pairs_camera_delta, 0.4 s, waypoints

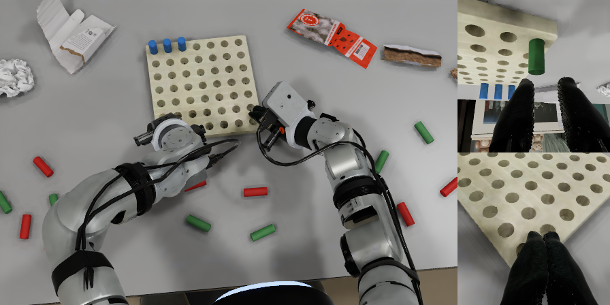R 48 -68 1022, -70 -32 64, 58 -77 26, 0. L -111 -45 977, -30 -27 91, -89 43 -17, 18. Camera 963, 0 -34 -94

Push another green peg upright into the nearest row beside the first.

R: position x=+3 y=+8 z=+6 rotation rx=-1.4 ry=+0.7 rz=-0.1 | L: position x=-40 y=+15 z=-22 rotation rx=+4.7 ry=+4.1 rz=-10.8 grip=-1
